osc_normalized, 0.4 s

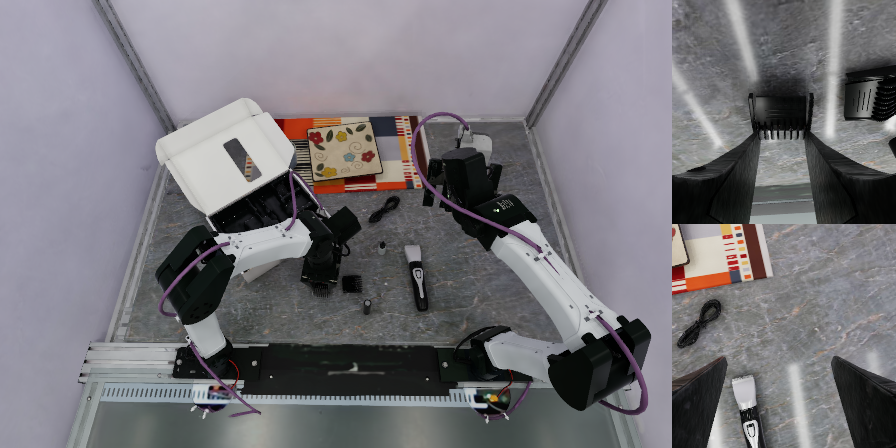R 323 -232 230, 81 -14 -57, -15 -99 3, 86. L 184 66 31, 11 -2 -99, -14 -99 0, 35. Camera -165 -4 944, 49 4 -87, 1 -100 -3

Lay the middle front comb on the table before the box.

[0.000, 0.000, 0.000, 0.000, 0.000, 0.000, -1.00, 0.005, 0.001, -0.001, -0.003, 0.001, 0.003, 0.28]
